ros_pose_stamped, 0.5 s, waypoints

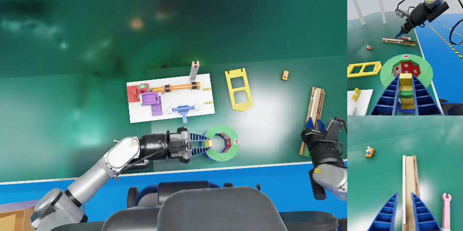R 281 -523 62, 73 -25 -63, -32 -95 0, 26. L 219 -98 140, 0 -97 -26, -100 0 0, 22. Camera 184 21 1071, 15 -1 -99, -6 -100 0
right_pose: {position: {x: 0.2811, y: -0.5232, z: 0.0616}, orientation: {x: 0.892, y: -0.145, z: 0.422, w: 0.070}}
right_gripper: {position: 0.0260}
left_pose: {position: {x: 0.2194, y: -0.0984, z: 0.1400}, orientation: {x: 0.561, y: -0.560, z: 0.433, w: 0.429}}
left_gripper: {position: 0.0216}

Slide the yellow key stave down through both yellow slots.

right_pose: {position: {x: 0.2811, y: -0.5232, z: 0.0616}, orientation: {x: 0.892, y: -0.145, z: 0.422, w: 0.071}}
right_gripper: {position: 0.0264}
left_pose: {position: {x: 0.2196, y: -0.0990, z: 0.1359}, orientation: {x: 0.562, y: -0.560, z: 0.432, w: 0.429}}
left_gripper: {position: 0.0000}
